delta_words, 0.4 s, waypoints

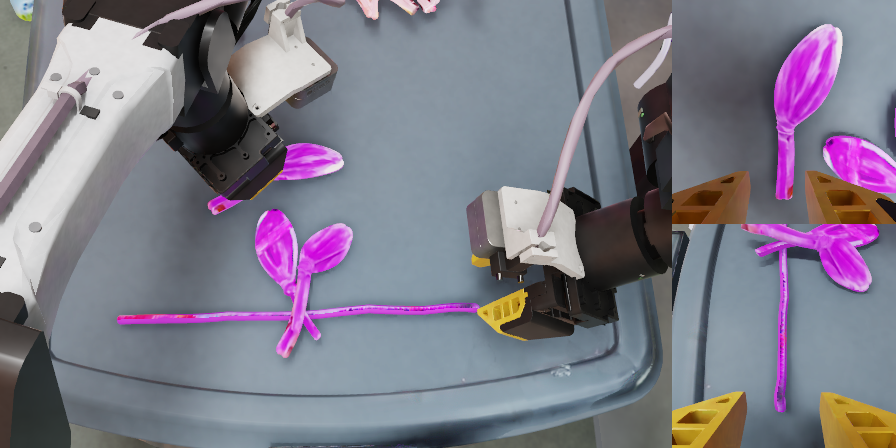R 147 660 232, -71 71 -4, -5 0 100, 37. L -54 658 341, 18 97 15, 66 0 -75, 27. Camera 718, 4 92 39, 100 -4 0

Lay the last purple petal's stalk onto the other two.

R right 0 tipaway 0 open 1 L down 36 near 3 cw 1
